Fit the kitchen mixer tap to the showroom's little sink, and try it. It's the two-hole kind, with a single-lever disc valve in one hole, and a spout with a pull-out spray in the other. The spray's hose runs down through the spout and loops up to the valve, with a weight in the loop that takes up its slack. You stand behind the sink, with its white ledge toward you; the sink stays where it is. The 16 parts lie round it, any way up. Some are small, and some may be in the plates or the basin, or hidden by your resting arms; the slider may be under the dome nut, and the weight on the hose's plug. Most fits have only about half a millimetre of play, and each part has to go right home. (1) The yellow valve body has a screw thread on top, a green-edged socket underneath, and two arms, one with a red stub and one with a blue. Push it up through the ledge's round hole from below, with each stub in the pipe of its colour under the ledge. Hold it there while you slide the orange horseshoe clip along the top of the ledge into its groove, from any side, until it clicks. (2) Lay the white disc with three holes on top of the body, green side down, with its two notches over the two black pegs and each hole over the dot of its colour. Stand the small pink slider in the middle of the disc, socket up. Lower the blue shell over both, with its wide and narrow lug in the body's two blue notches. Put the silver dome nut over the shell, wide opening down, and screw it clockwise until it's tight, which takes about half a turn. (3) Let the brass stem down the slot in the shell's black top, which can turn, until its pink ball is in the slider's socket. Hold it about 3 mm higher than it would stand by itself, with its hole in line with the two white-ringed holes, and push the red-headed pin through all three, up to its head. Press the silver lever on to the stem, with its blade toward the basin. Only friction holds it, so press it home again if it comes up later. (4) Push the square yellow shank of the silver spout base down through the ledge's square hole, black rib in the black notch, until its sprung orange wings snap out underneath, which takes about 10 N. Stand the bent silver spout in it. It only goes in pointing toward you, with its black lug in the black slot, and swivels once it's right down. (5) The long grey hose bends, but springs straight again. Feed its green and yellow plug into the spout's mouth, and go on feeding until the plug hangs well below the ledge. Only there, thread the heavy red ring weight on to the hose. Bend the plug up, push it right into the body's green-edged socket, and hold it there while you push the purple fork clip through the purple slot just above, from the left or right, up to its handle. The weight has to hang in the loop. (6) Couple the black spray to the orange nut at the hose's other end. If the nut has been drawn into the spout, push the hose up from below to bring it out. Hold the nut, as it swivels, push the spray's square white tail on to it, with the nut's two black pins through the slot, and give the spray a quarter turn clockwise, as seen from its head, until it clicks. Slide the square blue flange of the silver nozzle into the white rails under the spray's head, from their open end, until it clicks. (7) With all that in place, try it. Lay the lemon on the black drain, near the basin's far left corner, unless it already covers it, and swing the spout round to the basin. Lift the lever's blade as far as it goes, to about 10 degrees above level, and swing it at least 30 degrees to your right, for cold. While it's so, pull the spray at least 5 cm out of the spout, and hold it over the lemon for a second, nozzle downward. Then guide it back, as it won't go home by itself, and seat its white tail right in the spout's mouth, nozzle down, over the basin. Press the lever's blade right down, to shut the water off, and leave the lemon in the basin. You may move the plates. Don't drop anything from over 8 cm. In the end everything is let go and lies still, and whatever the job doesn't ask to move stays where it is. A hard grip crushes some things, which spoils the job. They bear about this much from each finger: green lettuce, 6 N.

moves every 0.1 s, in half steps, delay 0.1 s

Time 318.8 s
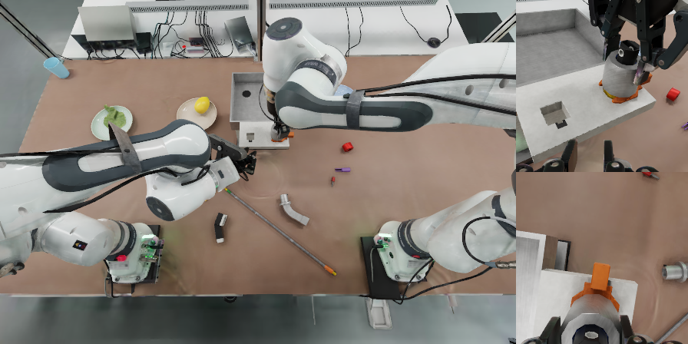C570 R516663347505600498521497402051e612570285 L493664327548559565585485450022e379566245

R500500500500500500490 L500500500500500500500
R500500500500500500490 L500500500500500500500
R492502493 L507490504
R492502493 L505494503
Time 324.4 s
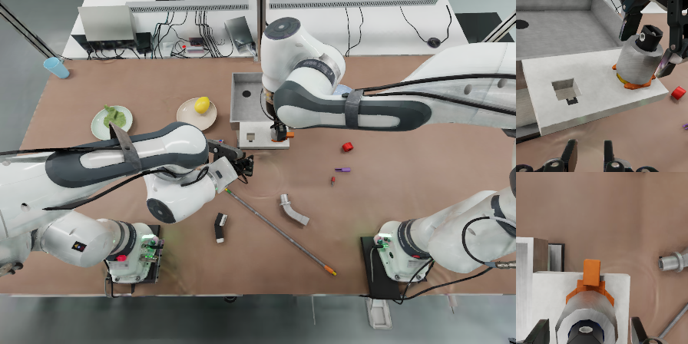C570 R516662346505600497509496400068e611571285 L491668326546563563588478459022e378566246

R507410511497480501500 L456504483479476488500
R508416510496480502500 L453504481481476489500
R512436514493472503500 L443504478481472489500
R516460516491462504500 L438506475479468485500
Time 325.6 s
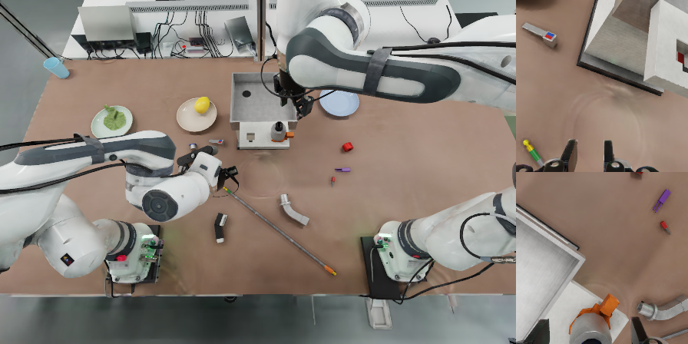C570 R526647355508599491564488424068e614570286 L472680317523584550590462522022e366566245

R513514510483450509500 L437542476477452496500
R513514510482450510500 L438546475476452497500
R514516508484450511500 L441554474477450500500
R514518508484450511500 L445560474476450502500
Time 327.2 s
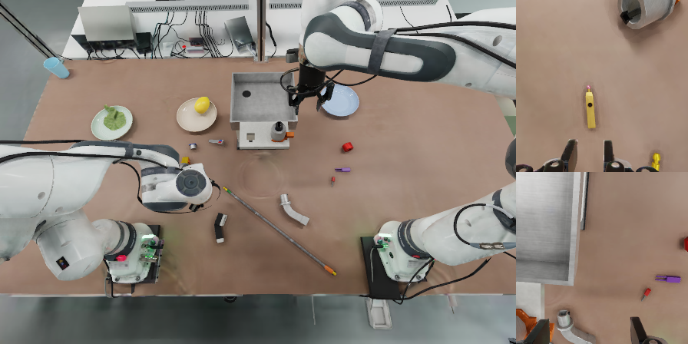C570 R541657361508597475598497520068e617571291 L443716303484598512547497588022e380564262

R520534491486452520500 L502526508497482501500
R520534491488452521500 L505520510498486499500
R518534490489452522500 L508516510499486497500
R518536490488454523500 L508512510501488498500
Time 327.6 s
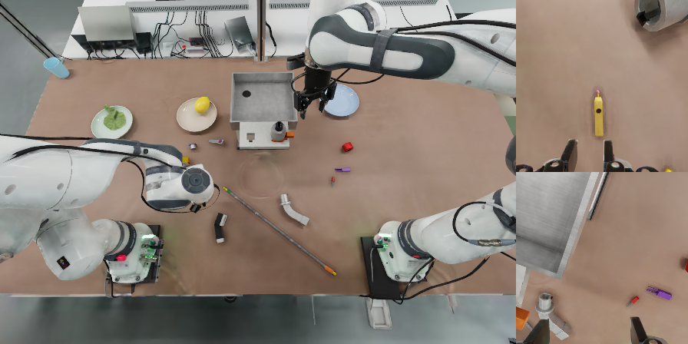C570 R546661361508595471589507545068e618571292 L441719302480598509543501590022e384565266

R518536490488454523500 L511510509502488497500
R519538488490454524500 L511508509502490497500
R519540488492454525500 L510508511502490497500
R517540487492454525500 L512506512503492495500
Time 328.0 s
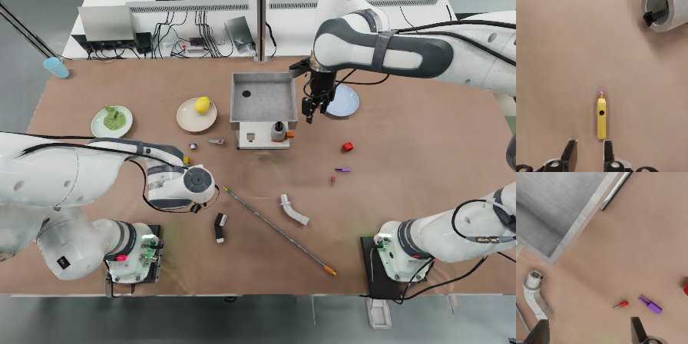C570 R550665360507594466573518566068e619571293 L441721302479598507541502591022e386565267

R521540485492456525500 L512504512503492495500
R519540484492456525500 L513502513503494495500
R520540482492456528500 L513502513503494495500
R520540482492456528500 L513502513503494495500
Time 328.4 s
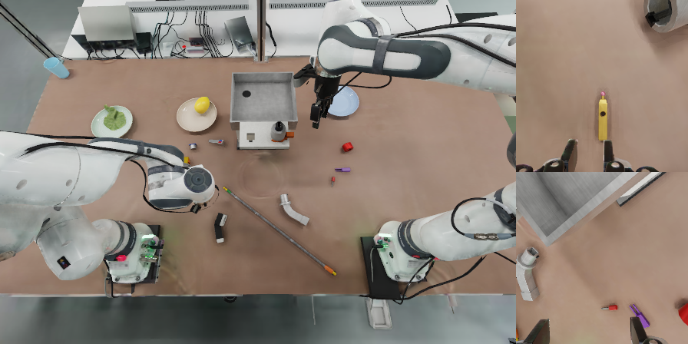C570 R554671359505593463551529581068e620571293 L441721302479597507540502592022e386565268

R521540480492456528500 L513502513503494495500
R522540478492456528500 L513502513503494495500
R522542478494456529500 L513502513503494495500
R520542479495460527500 L510502511503494495500
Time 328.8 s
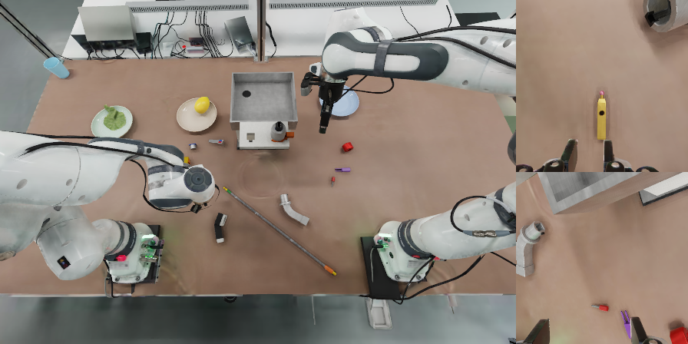C570 R558676357504591459529538588068e621571294 L441721302479598507540502592022e386565268

R517538480496466526500 L508502507
R512532479498472522500 L505500503
R509526482498478520500
R505520484499482518500
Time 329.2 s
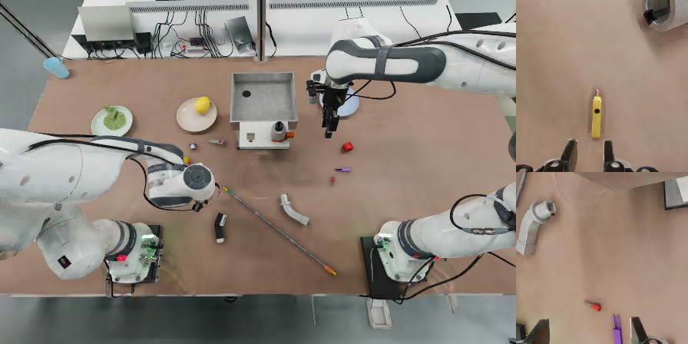C570 R563682355502590456503544590068e622571294 L442721303481598506537501593022e387565269

R502518485500484516500
R502518485501486514500
R502518485501488514500
R501516487500490512500
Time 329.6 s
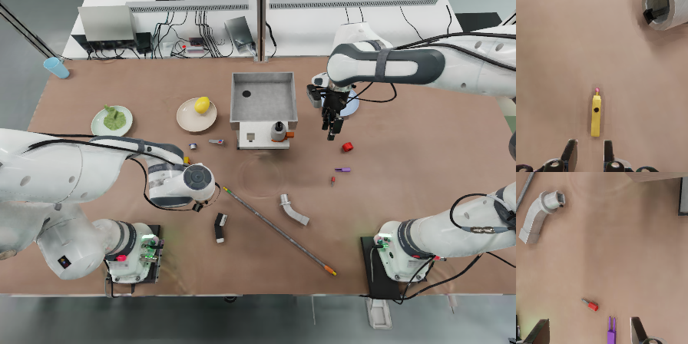C570 R564684354501589455491545589068e623571294 L442721303481598507537501593022e387565269

R500512488501494510500
R496508491502498508500
R493506491503502507500
R492504493501504505500
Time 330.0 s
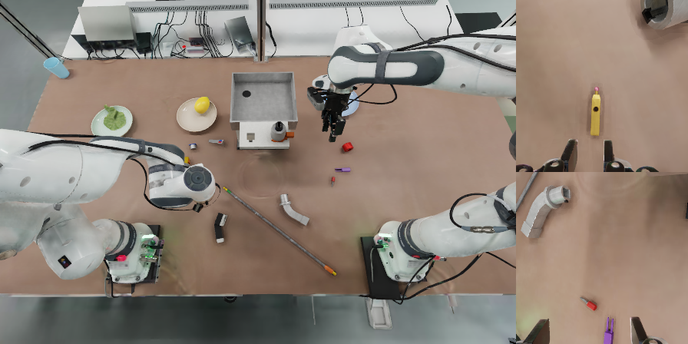C570 R565685353501589454485545588068e623571294 L443721303481598508537500593022e387565268

R493502491501504505500
R493502491501504505500
R495502492502504504500
R495502492
R495502492
R495502492
R495502492
R495502492
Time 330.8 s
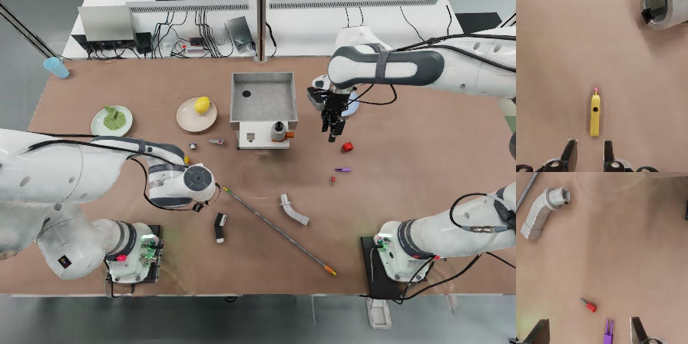C570 R565686353500589454486545588068e623571294 L443721303481598508537500593022e387565268

R499500495
R500498496
hold
hold
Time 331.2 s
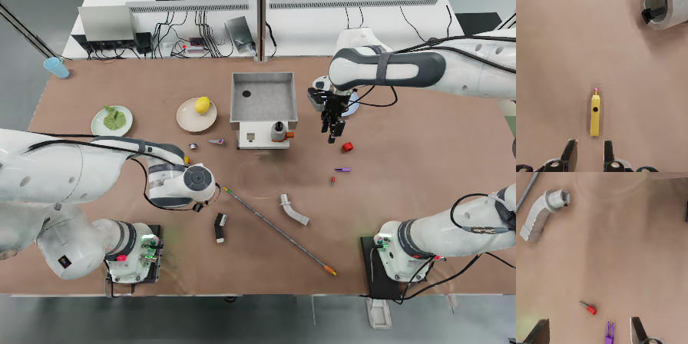C570 R565686353499589455486544588068e623571293 L443721303481598508537500593022e387565268

hold
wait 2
R509514493498486511500
R516526489496472519500
R526540483495460525500
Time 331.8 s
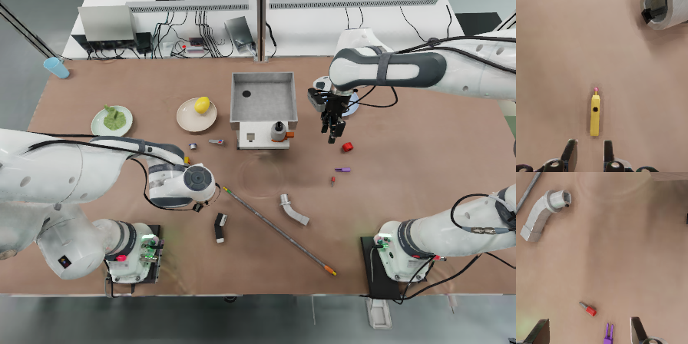C570 R565687352498589455482544588068e624570293 L443721303481598508537500593022e387565268

R530546481495456527500
R529550478495456527500
R525550478495456527500
R523552477496456530500
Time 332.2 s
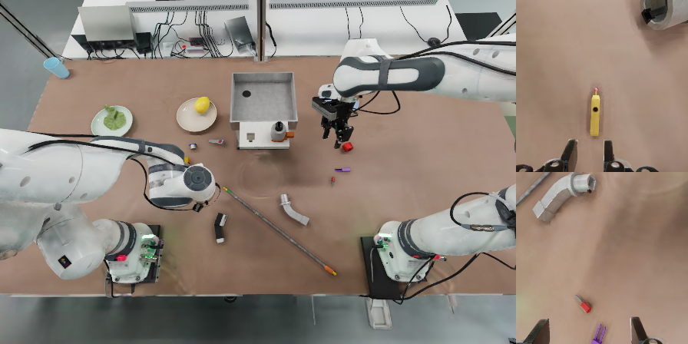C570 R570693349496588452457542580068e625570293 L443721303481598508537500593022e387565268

R522554476496456530500
R522556476496456530500
R522558476495454532500
R518560474495454532500
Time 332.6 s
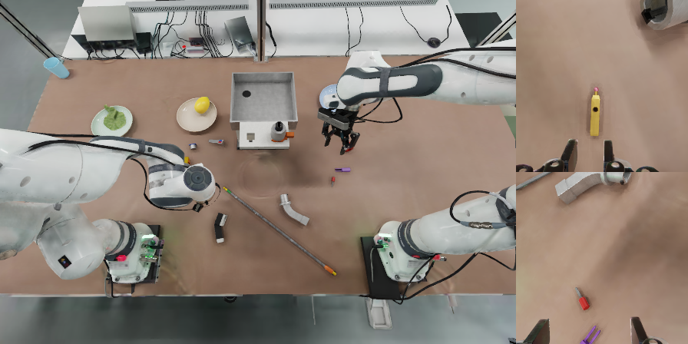C570 R575700345494587450434534567068e626570294 L443721303481598508537500593022e387565268

R518564474495456532500
R517568471497456533500
R516570470497456533500
R513568471496462530500
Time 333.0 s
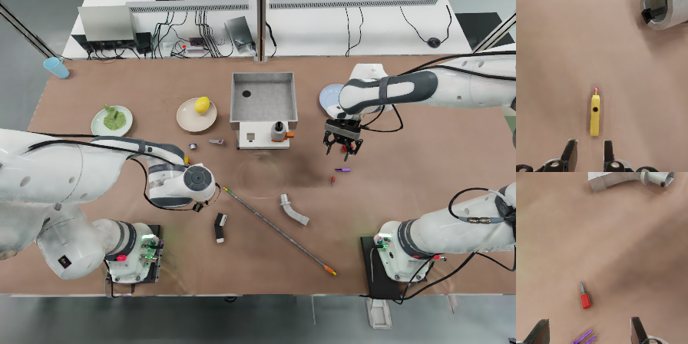C570 R579708341492585448416522549068e627571296 L443721303481598508537500593022e387565268

R509562473496468526500
R503546483496478519500
R499538486497480517500
R497534489496482514500
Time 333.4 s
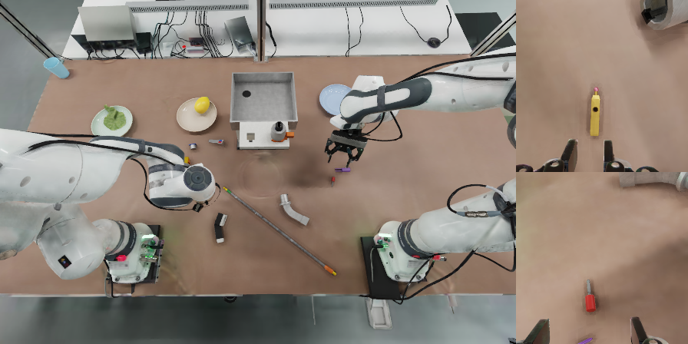C570 R582716336490584446407511535068e627573300 L443721303481598508537500593022e387565268

R495526492497486512500
R495526492497488510500
R495526492497490510500
R494524494498492508500
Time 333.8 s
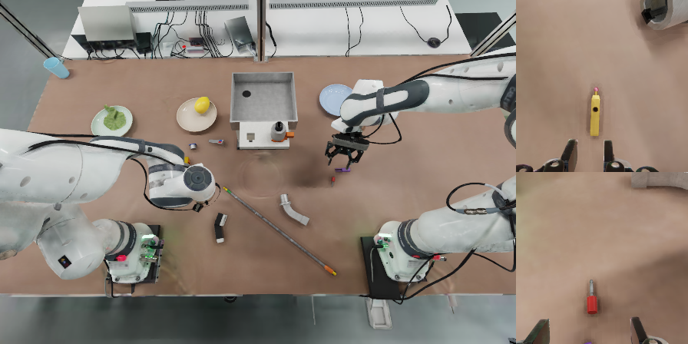C570 R583719335489583445404506529068e628574301 L443721303481598508537500593022e387565268

R494522494498492508500
R494522494498492508500
R494520494496492507500e514514527
R494520494497494505500e516514528
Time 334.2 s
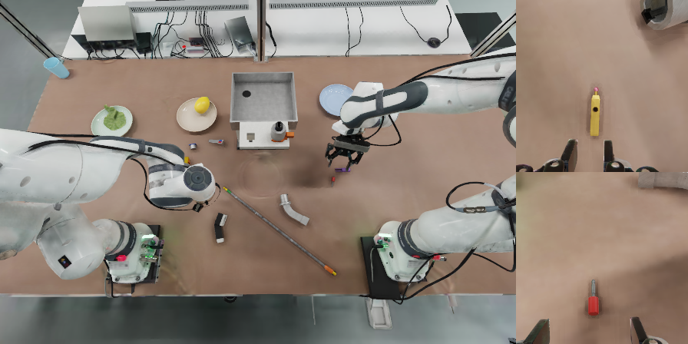C570 R584721334489583445403504526068e628574302 L443721303481598508537500593022e387565268

R497520498497494505500
R500520500498494503500
R503518499499492502500
R503518499499492502500
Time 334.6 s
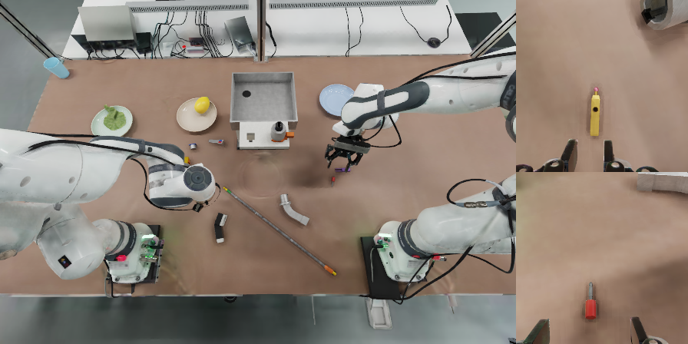C570 R583722333486582445403501526068e630575304 L443721303481598508537500593022e387565268

R500516500497492501500
R502514501498492499500
R501514503498494499500
R501512503498494499500
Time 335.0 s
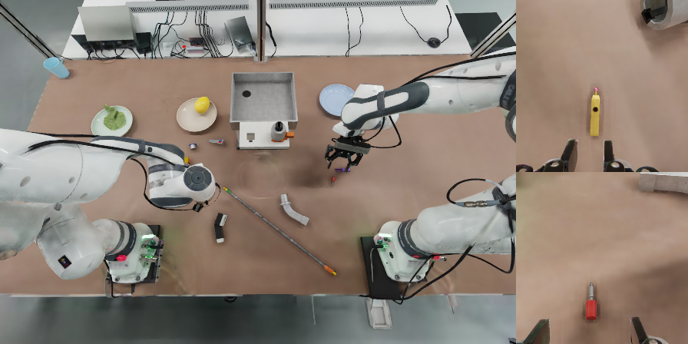C570 R583722333486582444403501525068e630575304 L443721303481598508537500593022e387565268

R501512503498494499500
R501512503498494499500
R501512503498494499500
R501512503498494499500
R501512503498494499500
R500510504
R498506508
R498502508
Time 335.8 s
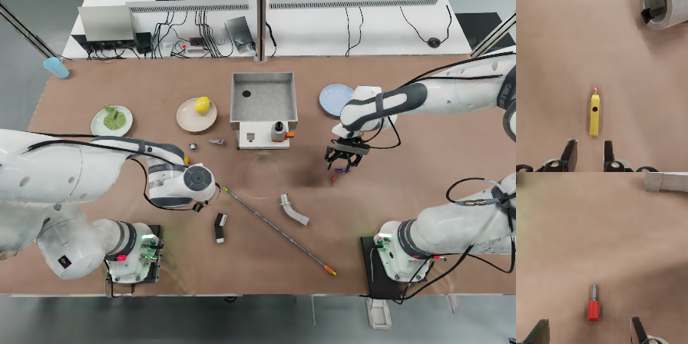C570 R584724332488582444403501522068e630576305 L443721303481598508537500593022e387565268

R499500506
R500498504
R501496503
R501496503
